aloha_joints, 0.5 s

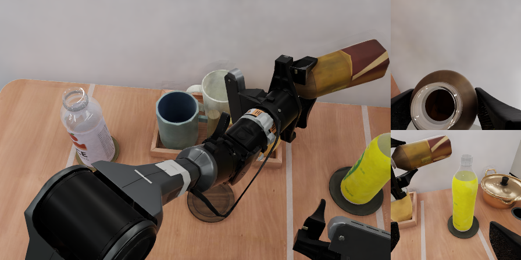R joints -22 26 -17 19 21 -21, 209 -201 196, 89 -20 -41, -23 -97 0, 99. L joints -34 107 -58 3 -38 -112, 453 -136 194, 82 -56 -10, 27 23 93, 63. Camera 2 -6 703, 54 8 -84, 14 -99 0
[-0.594, 1.866, -1.021, 0.057, -0.667, -1.953, 0.63, -0.384, 0.454, -0.291, 0.337, 0.375, -0.365, 0.99]

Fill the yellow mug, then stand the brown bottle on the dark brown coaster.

[-0.587, 1.871, -1.013, 0.040, -0.706, -1.959, 0.22, -0.384, 0.454, -0.291, 0.337, 0.375, -0.365, 1.00]
